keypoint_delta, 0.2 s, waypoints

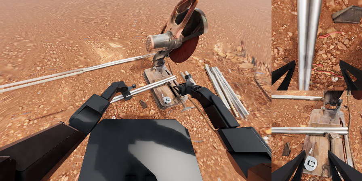R 325 500 322, -33 64 70, 91 1 41, 50. L -83 654 323, 11 99 6, 46 0 -89, 99. Base. Camera 787, 0 87 49, 100 0 0

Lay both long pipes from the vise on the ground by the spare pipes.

R500500500496500498504500502 L500500500498500504502500496 B508501489
